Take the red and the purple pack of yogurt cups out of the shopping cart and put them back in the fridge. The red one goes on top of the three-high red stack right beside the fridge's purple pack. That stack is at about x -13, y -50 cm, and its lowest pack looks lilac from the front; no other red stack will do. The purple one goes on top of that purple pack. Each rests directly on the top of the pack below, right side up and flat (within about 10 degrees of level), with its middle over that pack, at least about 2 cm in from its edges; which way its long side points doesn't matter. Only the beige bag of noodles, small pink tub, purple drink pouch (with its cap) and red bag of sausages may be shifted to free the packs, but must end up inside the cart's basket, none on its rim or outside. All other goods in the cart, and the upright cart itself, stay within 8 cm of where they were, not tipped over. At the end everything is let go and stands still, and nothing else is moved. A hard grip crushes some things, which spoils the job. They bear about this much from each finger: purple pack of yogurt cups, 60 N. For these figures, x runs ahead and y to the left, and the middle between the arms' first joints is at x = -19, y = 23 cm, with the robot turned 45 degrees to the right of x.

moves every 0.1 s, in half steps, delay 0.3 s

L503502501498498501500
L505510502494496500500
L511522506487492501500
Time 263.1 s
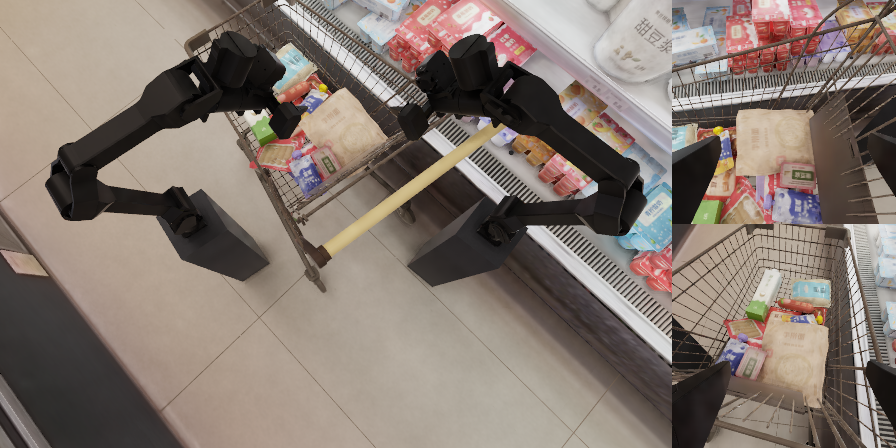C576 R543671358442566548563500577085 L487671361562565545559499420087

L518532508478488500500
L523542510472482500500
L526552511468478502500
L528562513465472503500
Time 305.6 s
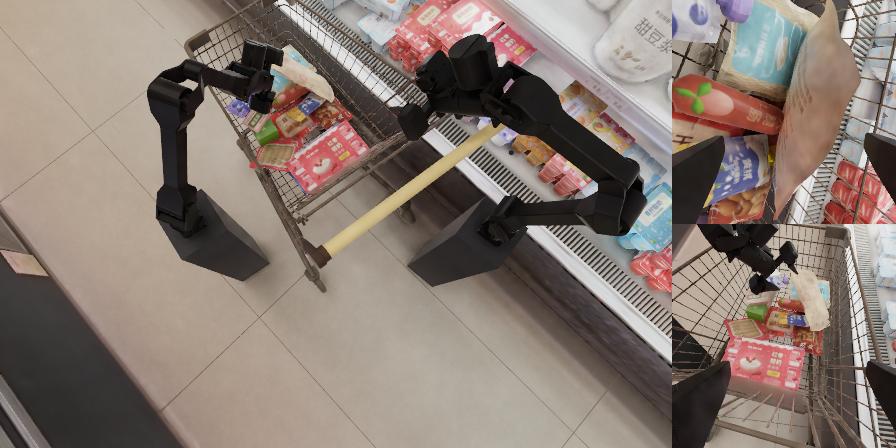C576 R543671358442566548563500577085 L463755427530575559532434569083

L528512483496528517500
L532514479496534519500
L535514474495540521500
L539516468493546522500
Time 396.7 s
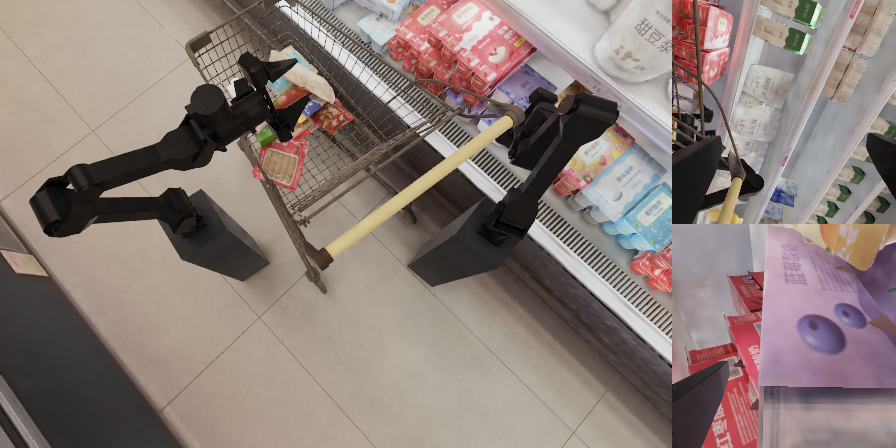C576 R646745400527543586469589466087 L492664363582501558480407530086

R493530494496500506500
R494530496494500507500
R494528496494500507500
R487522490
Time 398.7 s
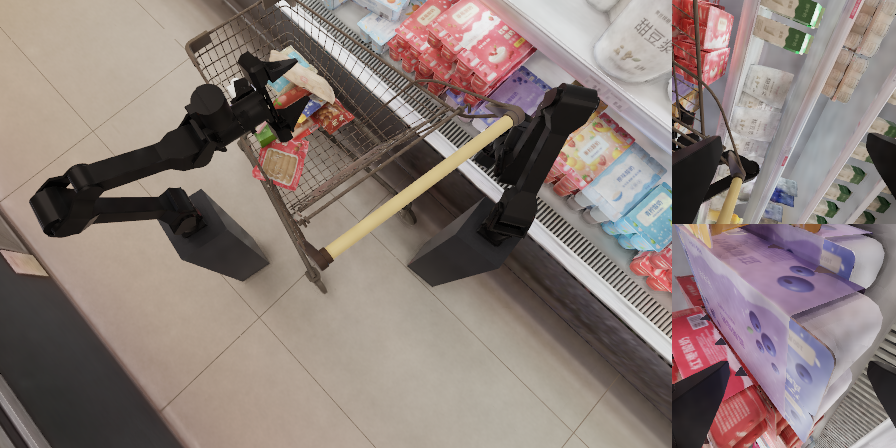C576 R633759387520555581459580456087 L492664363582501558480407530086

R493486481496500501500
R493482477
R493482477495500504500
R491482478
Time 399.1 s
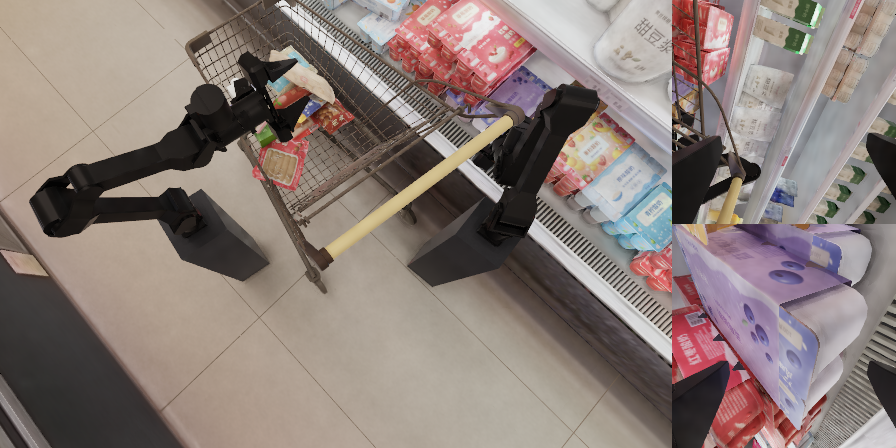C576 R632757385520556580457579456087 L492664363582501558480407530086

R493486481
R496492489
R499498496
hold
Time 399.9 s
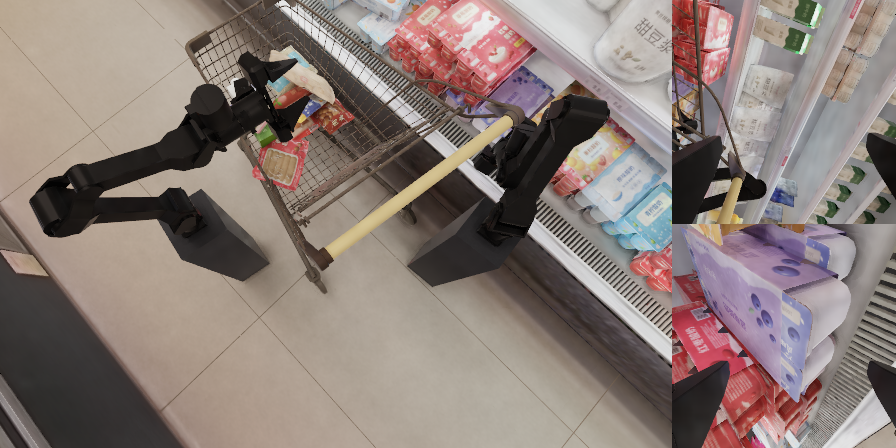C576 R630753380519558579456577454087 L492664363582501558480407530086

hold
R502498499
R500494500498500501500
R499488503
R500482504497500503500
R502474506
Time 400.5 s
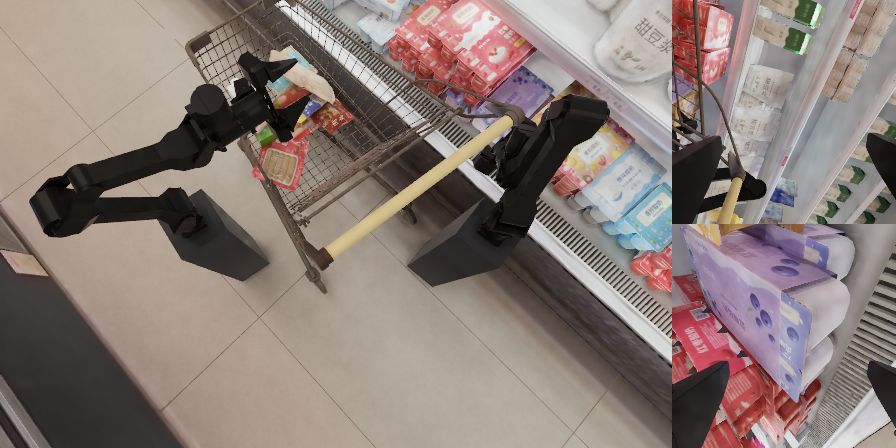C576 R630753380519559579456577453087 L492664363582501558480407530086

R501468504
R501464502497498503500
R499460498
R497460493497500503500
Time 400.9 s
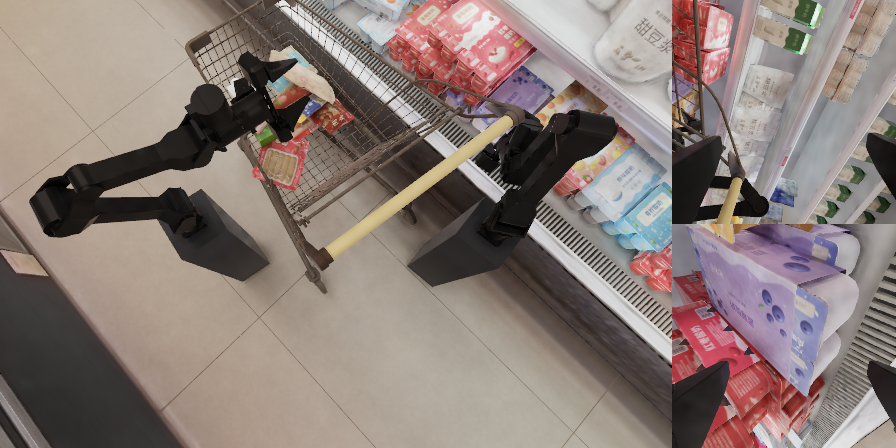C576 R630749381518560578455575452087 L492664363582501558480407530086

R496460489
R497460486497500503500
R496464484
R497470482
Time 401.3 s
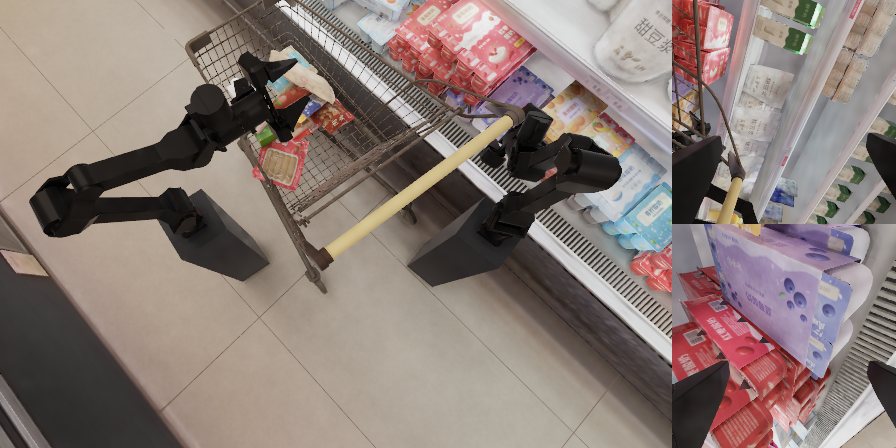C576 R630741380516562577453573451087 L492664363582501558480407530086

R496474484
R495480487498500501500
R497488493
R499496496
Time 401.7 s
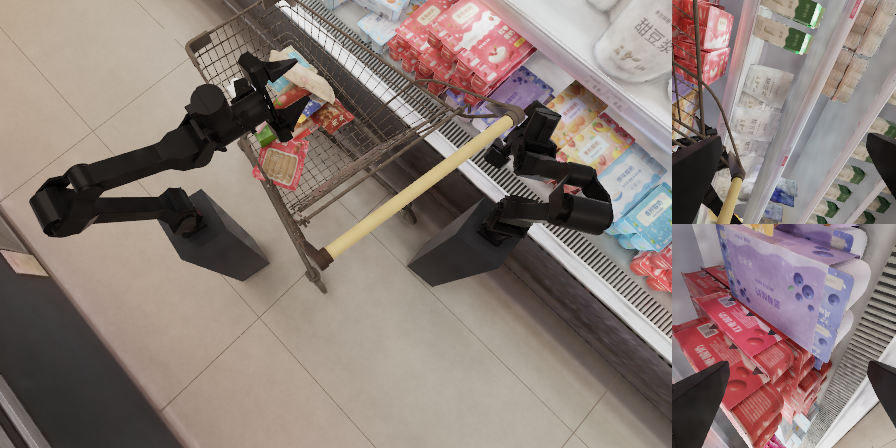C576 R629734377516563576452572450087 L492664363582501558480407530086

hold
hold
hold
hold
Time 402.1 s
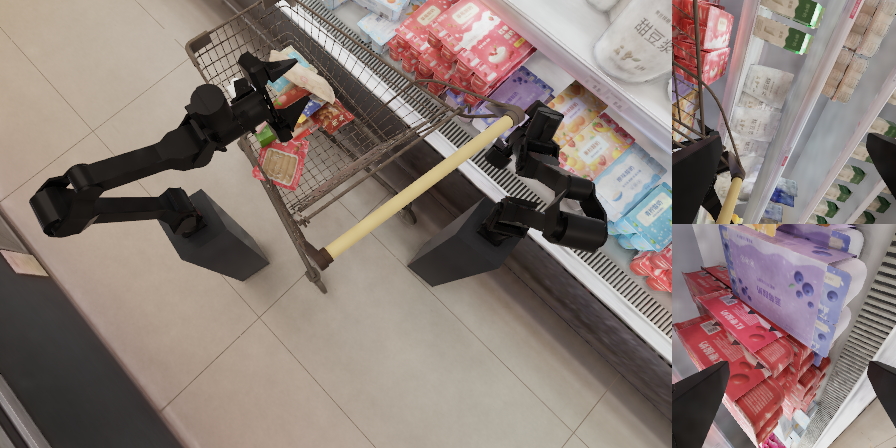C576 R629732375515564575452572449087 L492664363582501558480407530086

hold
hold
hold
hold
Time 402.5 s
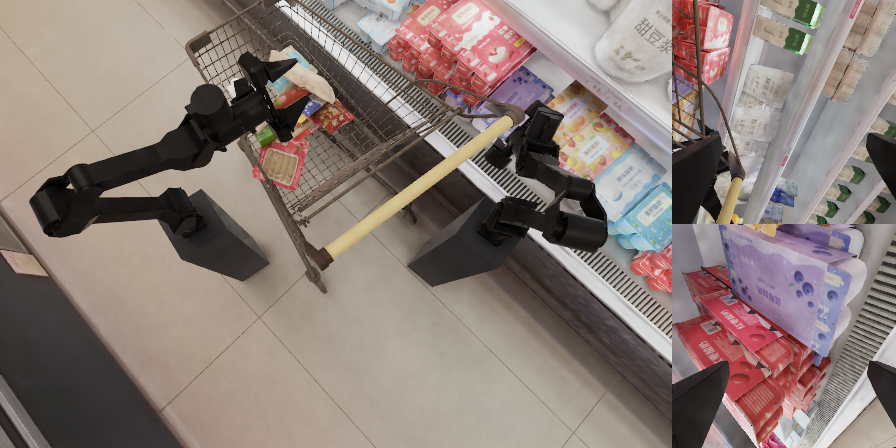C576 R629732375515564575452572449087 L492664363582501558480407530086

hold
hold
hold
hold
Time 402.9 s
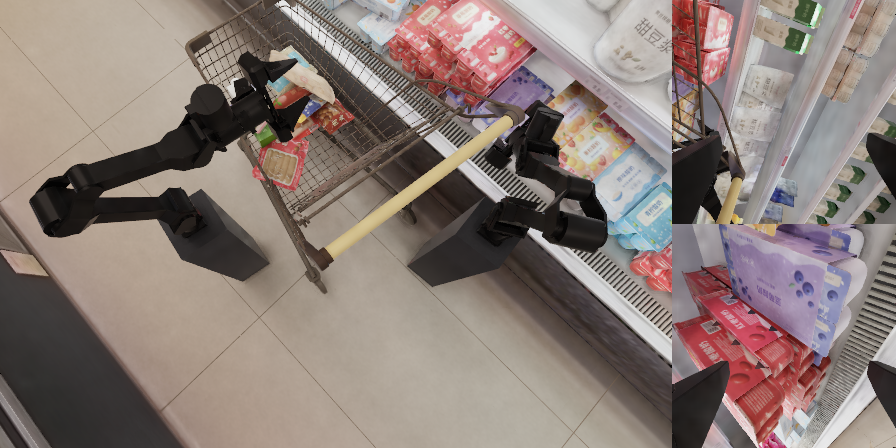C576 R629732375515564576452572449087 L492664363582501558480407530086

hold
hold
hold
hold
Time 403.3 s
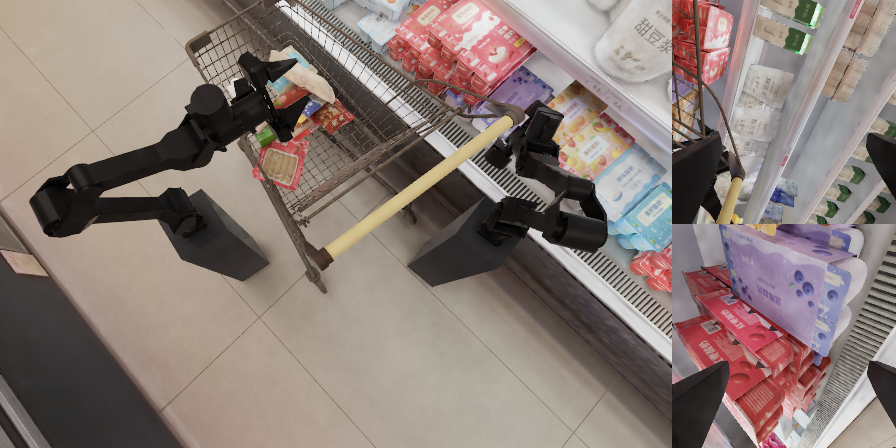C576 R629732375515564576452572449087 L492664363582501558480407530086

done
